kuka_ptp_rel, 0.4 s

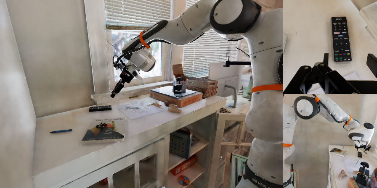R joints -28 17 21 -106 40 142 101, 727 -30 95, 49 42 -77, 65 -76 0, 69. Camera 136 528 332, 54 -79 -29, -83 -56 -2

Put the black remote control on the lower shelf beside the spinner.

PTP_REL {A1 1.55, A2 6.22, A3 0.84, A4 3.04, A5 -1.04, A6 2.88, A7 -1.22}
GRIP(63.6)
